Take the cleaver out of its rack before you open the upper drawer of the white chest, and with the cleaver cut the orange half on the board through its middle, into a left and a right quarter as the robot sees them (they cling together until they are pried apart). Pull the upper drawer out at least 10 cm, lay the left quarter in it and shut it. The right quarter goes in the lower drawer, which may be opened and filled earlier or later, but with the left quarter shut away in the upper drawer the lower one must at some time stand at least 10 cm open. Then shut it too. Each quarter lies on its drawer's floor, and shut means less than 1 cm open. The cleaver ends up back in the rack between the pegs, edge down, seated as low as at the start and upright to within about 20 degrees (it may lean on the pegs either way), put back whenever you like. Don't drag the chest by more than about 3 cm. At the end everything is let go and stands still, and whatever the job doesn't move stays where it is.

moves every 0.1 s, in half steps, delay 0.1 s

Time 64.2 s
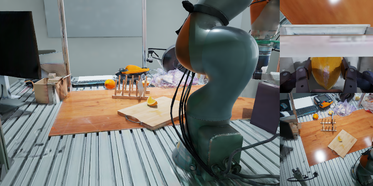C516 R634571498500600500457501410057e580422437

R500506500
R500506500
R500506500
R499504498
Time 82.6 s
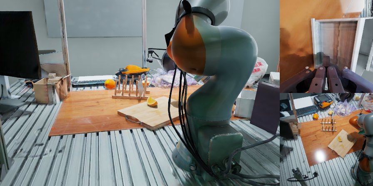C516 R616583504568566467440575527014e556442477

R451390534504500500540
R468432527504500500539
R487476516504498500527
R499496503500500500515
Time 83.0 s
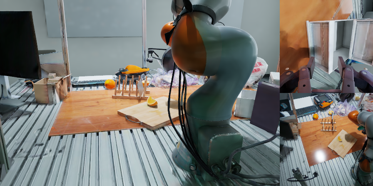C516 R610569509568567468440574528062e554436470

R498498501
hold
hold
hold
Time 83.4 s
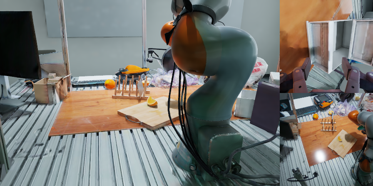C516 R610569509568567468440575528065e554435469

R489506500499498503500e496498500
R465516503498492511500e491494493
R431526505496486523500e483488483
R400532508495480532500e475480473
R372534512496474540500e468476467
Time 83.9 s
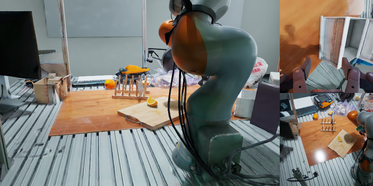C516 R597575509559576471426565519065e551433467

R349534513497468544500e465472460
R332528515501464547500e465470453
R321522515503460548500e467470448
R320510515507460547500e471472447
